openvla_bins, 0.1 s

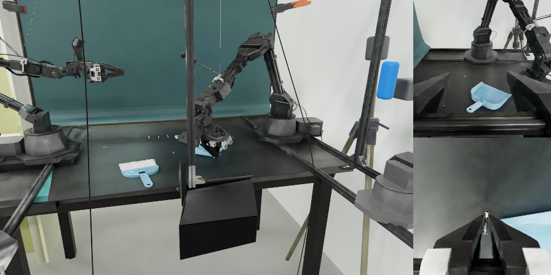R 31 62 1080, 22 82 53, -75 -21 63, 3. L -307 -235 1067, 97 -7 23, 24 28 -93, 65. Camera 425, 0 -95 -32

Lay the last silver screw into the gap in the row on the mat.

128 129 128 128 128 128 6 128 128 128 128 128 128 255
